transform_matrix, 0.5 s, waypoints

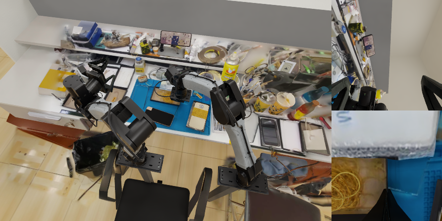R 363 98 21, 25 -2 -97, -5 -100 1, 1. L 279 410 281, 96 -27 0, 0 1 100, 97. Camera -216 69 838, 52 10 -85, 19 -98 0
right matrix: 0.968 -0.047 0.246 0.363 -0.044 -0.999 -0.018 0.098 0.246 0.006 -0.969 0.021; gripper: 0.001
left matrix: 0.265 0.003 0.964 0.279 0.964 0.014 -0.265 0.410 -0.015 1.000 0.001 0.281; gripper: 0.097

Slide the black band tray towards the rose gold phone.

right matrix: 0.958 -0.142 0.249 0.327 -0.133 -0.990 -0.052 0.106 0.254 0.017 -0.967 0.023; gripper: 0.000
left matrix: 0.267 0.003 0.964 0.279 0.964 0.014 -0.267 0.410 -0.015 1.000 0.001 0.281; gripper: 0.098
